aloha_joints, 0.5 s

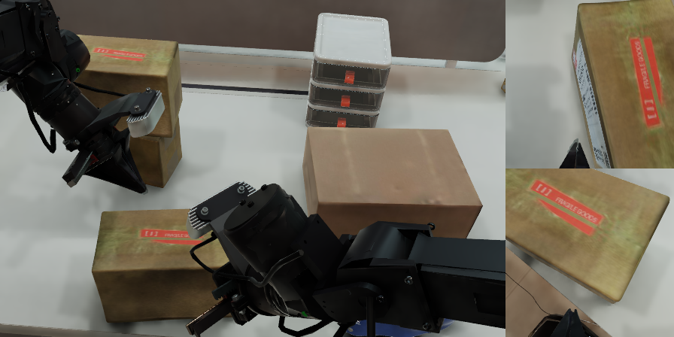R joints 64 85 58 -20 14 15, 219 39 130, 50 48 -72, 67 -74 -2, 0. L joints -4 116 104 -83 39 91, 356 169 134, -16 -62 -77, -99 9 14, 0. Camera -117 10 623, 73 1 -69, 5 -100 3
[-0.076, 2.028, 1.807, -1.457, 0.674, 1.586, 0.00, 1.116, 1.486, 1.012, -0.344, 0.245, 0.254, 0.00]

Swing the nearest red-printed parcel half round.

[-0.124, 2.089, 1.762, -1.374, 0.689, 1.599, 0.00, 1.208, 1.657, 0.993, -0.061, 0.332, 0.245, 0.00]
